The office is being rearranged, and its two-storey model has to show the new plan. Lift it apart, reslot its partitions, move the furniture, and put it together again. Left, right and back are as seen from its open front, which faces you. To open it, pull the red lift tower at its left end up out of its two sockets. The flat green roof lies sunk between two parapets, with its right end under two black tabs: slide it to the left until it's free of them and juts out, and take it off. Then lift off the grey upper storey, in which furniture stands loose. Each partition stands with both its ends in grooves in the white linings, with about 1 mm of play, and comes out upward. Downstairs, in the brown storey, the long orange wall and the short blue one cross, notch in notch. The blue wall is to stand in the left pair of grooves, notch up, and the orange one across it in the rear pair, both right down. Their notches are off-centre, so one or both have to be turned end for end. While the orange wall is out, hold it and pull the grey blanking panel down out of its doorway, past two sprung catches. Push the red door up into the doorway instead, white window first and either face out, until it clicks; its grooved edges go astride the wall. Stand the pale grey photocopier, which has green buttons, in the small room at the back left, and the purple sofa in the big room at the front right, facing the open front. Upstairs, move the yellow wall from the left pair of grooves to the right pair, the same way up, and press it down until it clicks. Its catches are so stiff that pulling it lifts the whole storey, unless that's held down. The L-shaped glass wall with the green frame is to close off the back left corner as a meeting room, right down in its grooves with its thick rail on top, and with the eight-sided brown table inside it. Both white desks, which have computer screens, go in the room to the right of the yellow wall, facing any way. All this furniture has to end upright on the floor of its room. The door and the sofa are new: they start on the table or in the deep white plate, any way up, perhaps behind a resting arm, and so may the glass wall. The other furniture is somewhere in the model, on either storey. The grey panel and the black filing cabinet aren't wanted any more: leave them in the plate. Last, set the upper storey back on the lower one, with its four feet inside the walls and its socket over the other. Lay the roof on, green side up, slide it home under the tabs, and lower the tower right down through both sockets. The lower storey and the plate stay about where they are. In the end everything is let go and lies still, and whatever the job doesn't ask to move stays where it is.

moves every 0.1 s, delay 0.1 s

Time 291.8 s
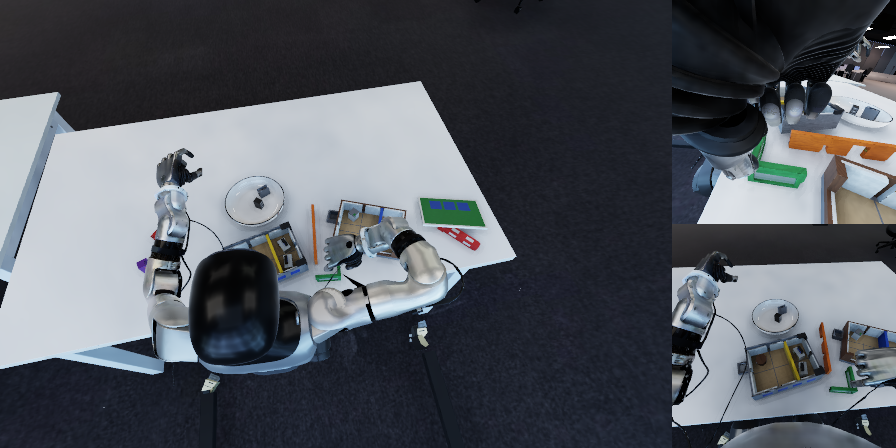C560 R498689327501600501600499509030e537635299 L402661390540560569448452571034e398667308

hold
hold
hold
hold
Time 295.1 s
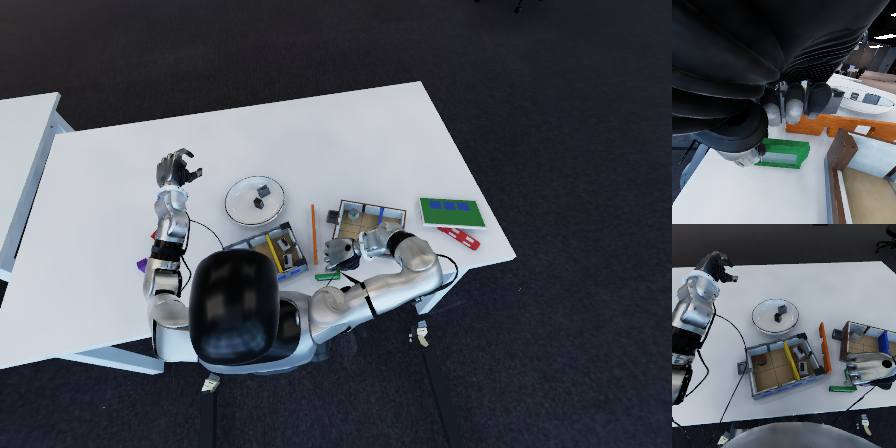C560 R497698329501600499600499506007e535637305 L402661390540560569448452571034e398667308

R487467501499498500497
R473462501498496503497
R460463502497493503497
R454464503497493504497
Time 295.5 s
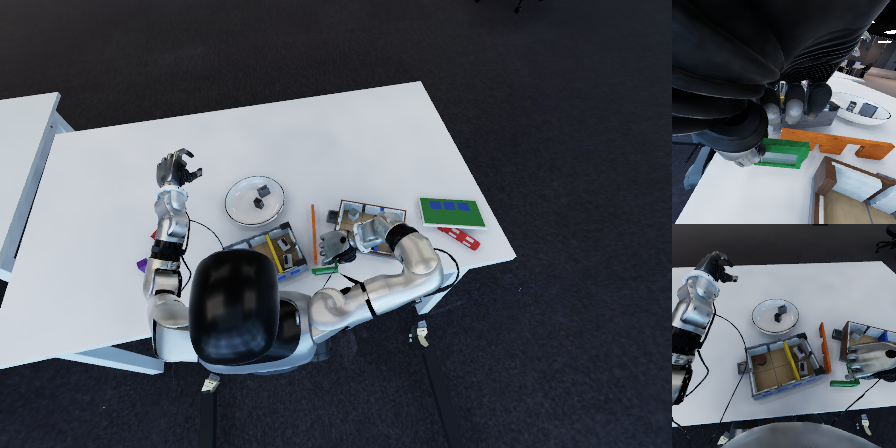C560 R494689331505600501599495509008e534634305 L402661390540560569448452571034e398667308

R452470503498492504497
R455475504498493504497
R461480504499495504497
R460483507499496504497
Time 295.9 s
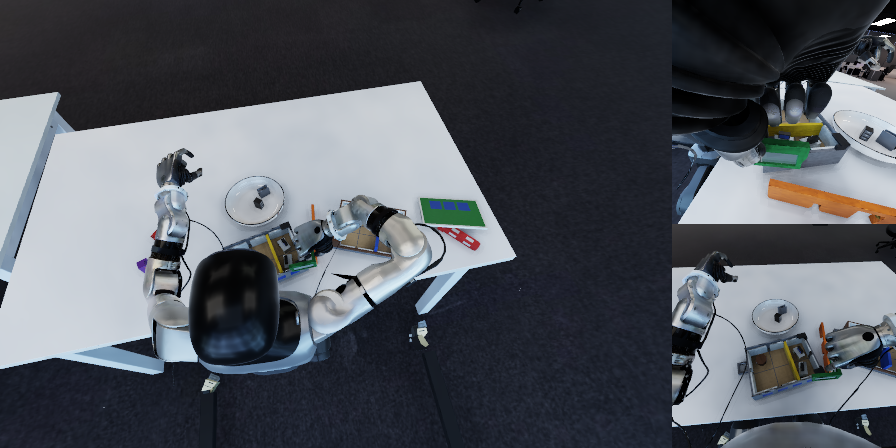C560 R479680331505600499598495521008e529631313 L402661390540560569448452571034e398667308

R458485508500496504497
R459487508500495504497
R460489509500495504497
R458492509500495504497
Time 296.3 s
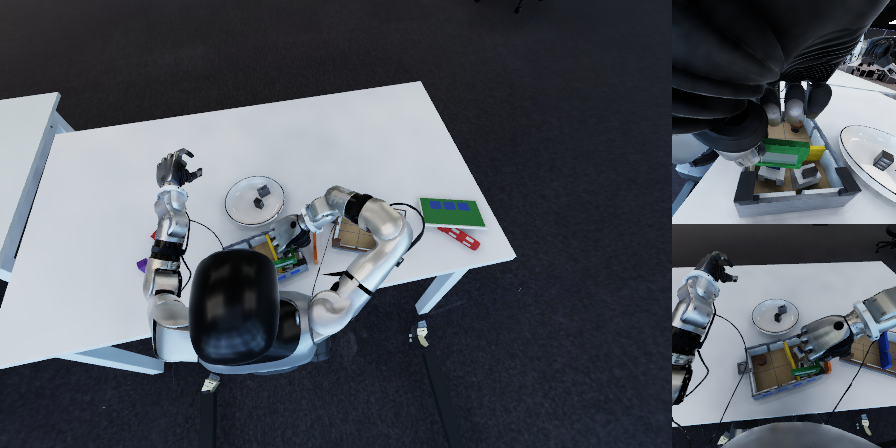C560 R465678333505600499595496529008e518629322 L402661390540560569448452571034e398667308

R460493509500496504497e471506519
R461497509500496505497e471509517
R462498509500496505497
R465499508500496504497
